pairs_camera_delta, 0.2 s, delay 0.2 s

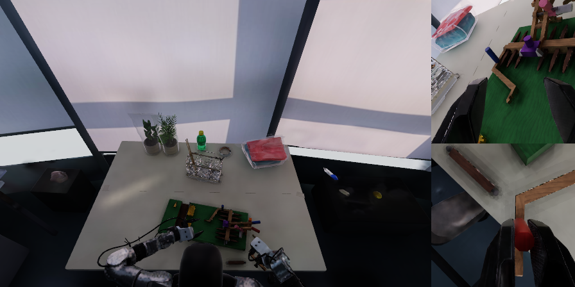R 184 510 902, -34 45 83, 72 -45 53, 12. L -72 380 941, 84 -14 52, 28 94 -21, 51. Camera 1073, 3 -69 -73

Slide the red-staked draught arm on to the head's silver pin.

R: position x=-65 y=-32 z=-38 rotation rx=+6.3 ry=-14.1 rz=+3.0 grip=-12 | L: position x=+0 y=+0 z=+0 grip=+1
